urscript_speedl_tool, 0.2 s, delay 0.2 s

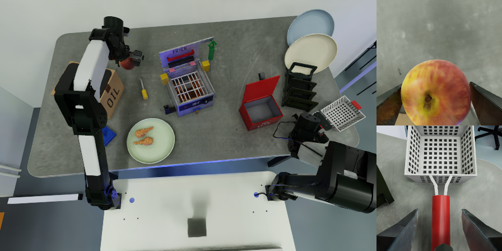R 504 749 297, 75 50 43, 48 1 -87, 48. L -272 675 589, -5 89 46, 98 14 -17, 70. Camera 801, -1 92 38, 100 2 0

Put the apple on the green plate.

speedl(in_tool([0.149, -0.032, -0.156, 0.12, -0.01, -0.05]), a=5) # right
rq_move(115) # right
speedl(in_tool([-0.200, 0.124, -0.176, 0.27, -0.08, -0.53]), a=5) # left
rq_move(169) # left
